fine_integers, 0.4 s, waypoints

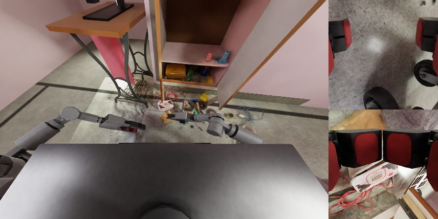R 548 -57 144, 39 53 -75, -9 84 54, 1. L 426 223 158, 6 -69 -73, -6 -73 68, 106. Base. Camera 139 1 931, 54 0 -84, 0 -100 0
54793,-5719,14416,467,26117,7972,128,42647,22348,15758,23850,-381,986,10600,0,0,0

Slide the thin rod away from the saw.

54711,-5944,12628,5095,26641,9443,0,42651,22338,15766,23840,-396,997,10600,6,1,5
